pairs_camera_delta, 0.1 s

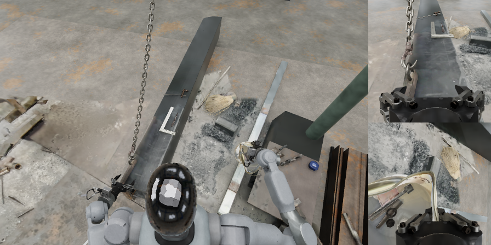R 431 138 1313, 5 -15 99, 15 -98 -16, 9. L -345 337 1254, 26 -32 91, 95 25 -18, 97. Camera 1382, 0 -57 -82

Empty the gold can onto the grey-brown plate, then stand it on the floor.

R: position x=+32 y=-21 z=-19 rotation rx=+3.7 ry=+1.9 rz=+2.8 grip=-9
